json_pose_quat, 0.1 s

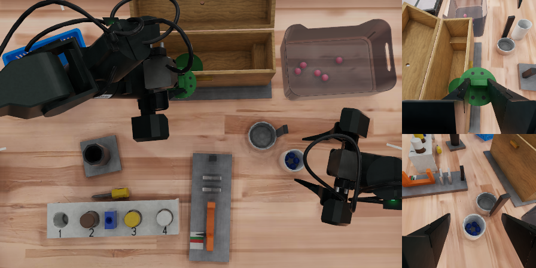R 34 -179 99, 18 74 -64, 98 -22 3, 66. L 164 41 145, 13 -67 -73, -99 -9 -10, 22. Camera 2 1 858, 11 0 -99, 0 -100 0
{"right": {"position": [0.034, -0.179, 0.099], "rotation": [0.254, -0.702, -0.573, -0.338], "gripper": 0.066}, "left": {"position": [0.164, 0.041, 0.145], "rotation": [0.211, 0.674, -0.643, 0.297], "gripper": 0.022}}

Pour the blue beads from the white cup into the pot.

{"right": {"position": [0.026, -0.181, 0.095], "rotation": [0.245, -0.725, -0.536, -0.355]}, "left": {"position": [0.164, 0.040, 0.145], "rotation": [0.211, 0.674, -0.643, 0.298], "gripper": 0.000}}
